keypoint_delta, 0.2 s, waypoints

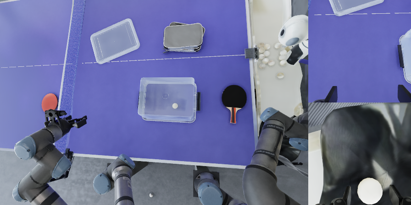R 543 1143 27, -3 99 -17, -53 -16 -83, 62. L -566 786 94, 2 88 47, 100 0 -5, 88. Camera 1943, -20 96 19, 98 20 0

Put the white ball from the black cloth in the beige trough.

R500511498487497480512505521
